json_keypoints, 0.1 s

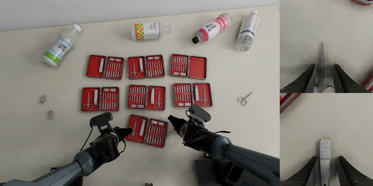R 157 -185 13, 12 -14 -98, -70 -71 1, 28. L 164 114 13, 20 6 -98, 26 -96 -1, 23. Camera 156 -4 702, 24 -1 -97, -9 -100 -1
{"right": {"points": [142.5, -168.5, 131.1, 173.7, -167.8, 12.7, 139.8, -202.0, 13.4]}, "left": {"points": [140.0, 106.6, 130.1, 169.7, 92.9, 12.6, 158.2, 134.7, 12.9]}}

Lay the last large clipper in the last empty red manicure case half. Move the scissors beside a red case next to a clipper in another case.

{"right": {"points": [143.7, -168.3, 129.0, 176.0, -165.8, 10.9, 141.3, -200.4, 10.8]}, "left": {"points": [139.8, 106.9, 128.0, 168.5, 94.7, 10.1, 157.2, 136.3, 11.0]}}
